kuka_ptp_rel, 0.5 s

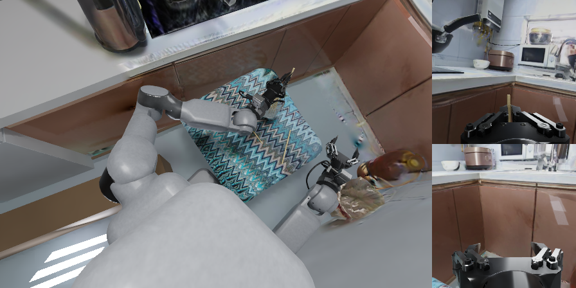R joints -56 82 29 97 5 -27 -7, 657 -198 274, 95 14 -27, 15 -99 0, 88. L joints 21 -53 40 -92 -55 -18 -52, 692 160 344, 100 3 2, 3 -99 12, 5. Camera 100 9 1148, 19 19 -96, 71 -71 0

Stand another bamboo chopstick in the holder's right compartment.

L: PTP_REL {A1 2.83, A2 -3.69, A3 1.94, A4 7.87, A5 2.58, A6 -6.15, A7 2.10}
L: GRIP(0.0)
